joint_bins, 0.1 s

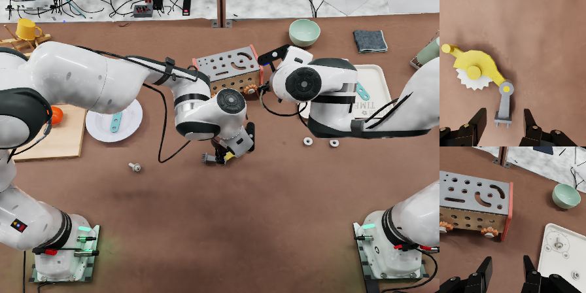R joints 30 -12 16 -142 -51 149 65, 420 -165 269, 63 0 -77, 31 -92 25, 44. L joints -31 23 -37 -119 27 131 8, 251 15 106, 7 9 -99, -100 7 -6, 50. Camera -188 -2 1049, 44 2 -90, -1 -100 -2

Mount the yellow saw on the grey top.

128 128 128 128 128 128 128 126 127 128 128 128 130 129 127 141
